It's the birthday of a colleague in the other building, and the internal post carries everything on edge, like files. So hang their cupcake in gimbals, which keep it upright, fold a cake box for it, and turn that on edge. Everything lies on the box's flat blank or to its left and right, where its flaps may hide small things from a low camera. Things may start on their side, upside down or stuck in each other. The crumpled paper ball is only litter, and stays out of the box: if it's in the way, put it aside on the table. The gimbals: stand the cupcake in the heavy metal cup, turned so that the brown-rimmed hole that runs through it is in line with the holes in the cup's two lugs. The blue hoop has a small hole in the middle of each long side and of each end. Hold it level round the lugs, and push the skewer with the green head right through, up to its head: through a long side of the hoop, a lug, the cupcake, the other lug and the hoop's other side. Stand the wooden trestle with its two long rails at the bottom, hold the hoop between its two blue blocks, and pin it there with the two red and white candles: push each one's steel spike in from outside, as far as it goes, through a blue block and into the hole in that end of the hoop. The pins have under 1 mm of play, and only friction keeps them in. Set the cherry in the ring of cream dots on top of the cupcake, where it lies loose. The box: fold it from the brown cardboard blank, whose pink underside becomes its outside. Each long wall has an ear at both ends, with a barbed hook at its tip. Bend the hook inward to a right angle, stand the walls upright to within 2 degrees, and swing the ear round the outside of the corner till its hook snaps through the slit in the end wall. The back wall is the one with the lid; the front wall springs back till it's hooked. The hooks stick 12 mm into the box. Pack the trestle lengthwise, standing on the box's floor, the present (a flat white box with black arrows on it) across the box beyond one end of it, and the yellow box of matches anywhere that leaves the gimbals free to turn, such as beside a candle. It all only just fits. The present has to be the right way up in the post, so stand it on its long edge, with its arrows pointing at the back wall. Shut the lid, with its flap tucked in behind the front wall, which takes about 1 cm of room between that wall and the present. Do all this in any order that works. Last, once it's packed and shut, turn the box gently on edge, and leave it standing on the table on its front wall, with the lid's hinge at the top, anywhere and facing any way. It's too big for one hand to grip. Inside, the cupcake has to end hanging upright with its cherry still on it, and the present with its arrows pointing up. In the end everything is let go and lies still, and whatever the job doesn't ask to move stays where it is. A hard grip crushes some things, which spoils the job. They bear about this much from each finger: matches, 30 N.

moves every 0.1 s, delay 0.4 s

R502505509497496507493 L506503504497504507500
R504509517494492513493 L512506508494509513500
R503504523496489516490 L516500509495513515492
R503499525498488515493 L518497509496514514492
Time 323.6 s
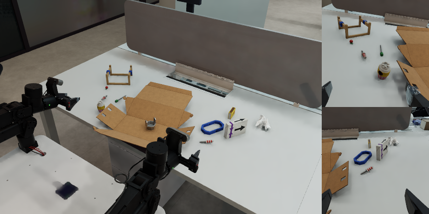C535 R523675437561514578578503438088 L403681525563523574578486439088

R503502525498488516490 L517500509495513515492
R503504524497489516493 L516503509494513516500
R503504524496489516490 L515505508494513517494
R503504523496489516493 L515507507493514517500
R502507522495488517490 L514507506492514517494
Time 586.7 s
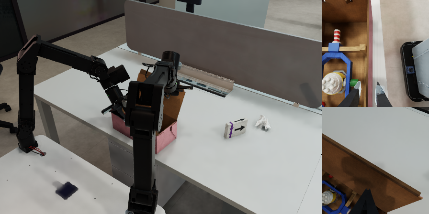C535 R511662500510573567599501484000 L470689487545581463433503426020

L499505503501499501481
L499505503501499502493
L499505502
L499505502
L499505502
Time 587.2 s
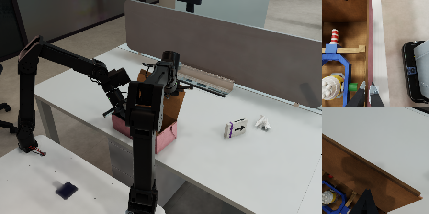C535 R511662500510573567599501484000 L471690486546581463434504425005

L499504502
L499504502
L496504505500498502498
L494504508499496503498
L494505508498496504498
L492506508498496504498
L490506510500495504498
L488507511501494504498
L486508512501493504498
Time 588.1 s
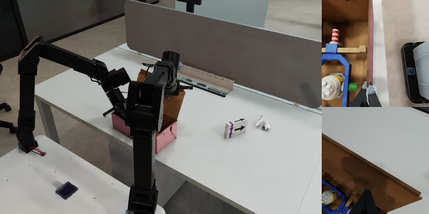C535 R511662500510573567599501484000 L471690486546581463434503425003

L487507510501494505498
L489507508501496505498
L490508507502496506498
L490508507502496506498
L490507507502496506498
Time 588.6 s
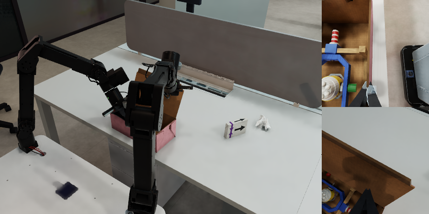C535 R511662500510573567599501484000 L470690488548579462437501422003

L490508507501497506498
L491507507501497505498
L491507507502497505498
L493506506502497504498
L493507505502497504498
L493507505501497504498
L493507504501498505498
L493507504501498505498
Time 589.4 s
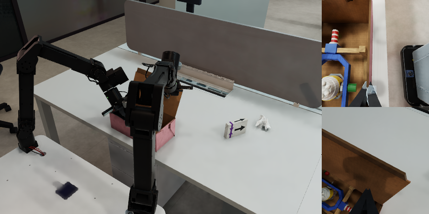C535 R511662500510573567599501484000 L469690489548579462438501422003

L494507504501498504498
L494506504501498504498
L495506504501498504498
L495506504501498504498
L495506504501498504498
L495506504501498504498
L495506504501498504498
L495506504501498504498
L495506504501498503498
L495506504502498503498
L495505504502498503498
L495506504501498503498
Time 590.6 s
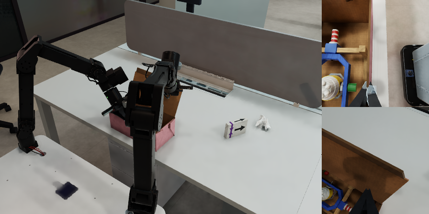C535 R511662500510573567599501484000 L469691489548579463438500421003

L495506504501498503498
R507501503500501500500 L495505503501498503498
R513503505 L495505503501498503498
R515503508500502500500 L496506503501498503498
R513501509 L496506503501499503498
R507499506 L496505503501499503498
R506500505 L496505503501499503498
R506500506 L496506503501499503498
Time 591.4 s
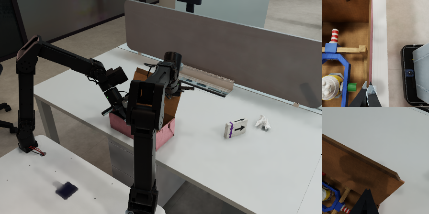C535 R512663501510574567599501484000 L469691489548580463438500421003

R507501507 L496506503501499503498
R506501506 L496505503501499503498
R506501506 L496505503501499502498
R506502507 L496505503
R506503505 L496505502
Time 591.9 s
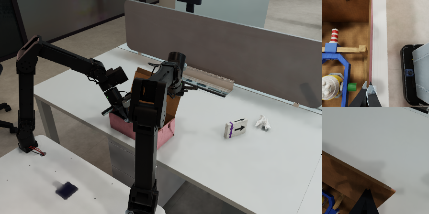C535 R516664504511574566598501482000 L469691489548580463438500421003

R505501503 L496505501
R504500501 L496505501
R504500501 L496505501
R504500501 L496505501
R504500501 L496505501
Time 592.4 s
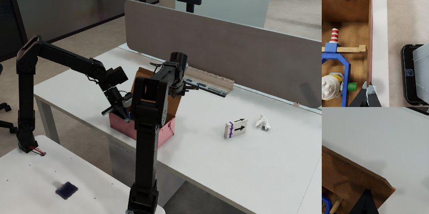C535 R517665506510574567599502483000 L468691489548580463439500421003

R503500500 L496505501
R503500500 L496505501
R503500500 L496505501
R502500500 L497505501
R502500500 L496505501
R502500500 L496505501
R502500500 L496505501
R502500500 L496505501
R502500500 L497505501
R502500500 L496505501
R502500500 L496505501
R503501501 L497505501
R504503503 L496505501
R505504504 L496506501
R505505504 L496505501
R504503502 L497505501
